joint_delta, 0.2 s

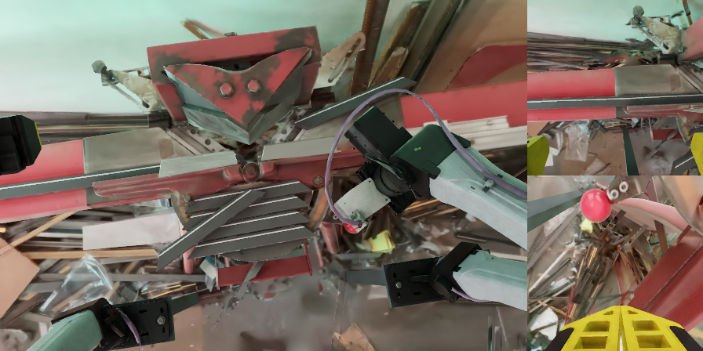R joints 32 77 47 -59 4 -89, 180 -211 78, 4 -6 -100, 85 52 1, 0. L joints 12 76 98 -83 6 12, 272 353 326, 49 0 -87, -1 -100 -1, 94. Camera 58 24 824, 23 -3 -97, -14 -99 0

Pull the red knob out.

R561559383690541363500
